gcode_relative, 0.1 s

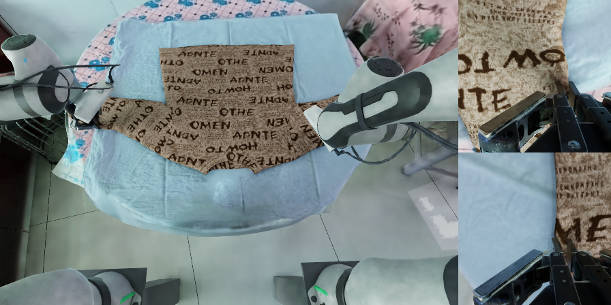R 442 -348 16, 2 0 -100, 92 40 2, 10. L 533 432 16, 1 0 -100, -93 36 -1, 10. Camera 75 -11 718, 43 -2 -90, -3 -100 0

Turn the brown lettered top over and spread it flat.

T1 G91 G1 X1.9 Y-1.5 Z11.3 A1.5 B0.6 C-0.2 S0.0
T2 G91 G1 X0.8 Y1.4 Z7.4 A-0.7 B0.4 C0.6 S0.0
